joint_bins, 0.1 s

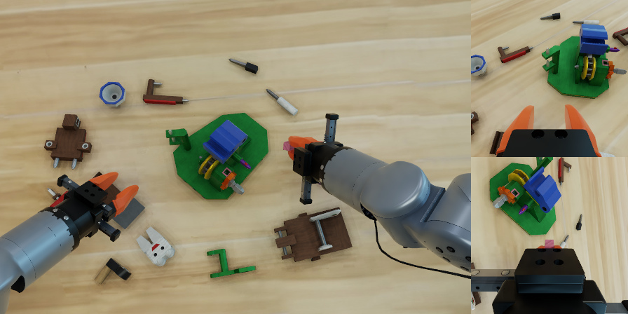R joints 48 100 -58 9 -12 -46, 341 -104 139, 56 32 -77, 82 -10 56, 12. L joints -40 86 -32 -13 2 -1, 302 163 137, 59 -47 -66, -62 -79 0, 31. Camera 138 1 756, 30 -2 -95, -8 -100 0

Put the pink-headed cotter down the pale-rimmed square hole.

130 128 130 122 127 135 0 128 128 128 128 128 128 90
